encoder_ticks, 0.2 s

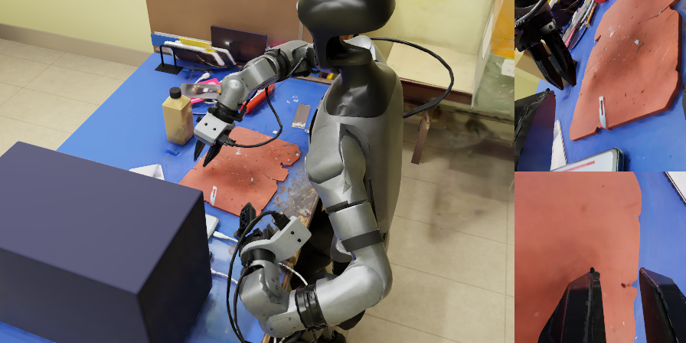R joints -70 -37 55 -20 27 66 29, 298 12 46, 30 47 -83, 95 -5 32, 16. L joints 29 42 20 -1 -30 -78 -74, 112 159 85, 36 -92 -14, -58 -11 -81, 56. Camera -111 747 783, 26 -68 -68, -93 -36 0
1257,1625,2675,1822,2357,2798,2373,16,2375,2527,2275,2039,1709,1157,1201,56

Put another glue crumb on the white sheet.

1206,1472,2780,1700,2320,2650,2521,17,2375,2527,2275,2039,1709,1157,1201,55
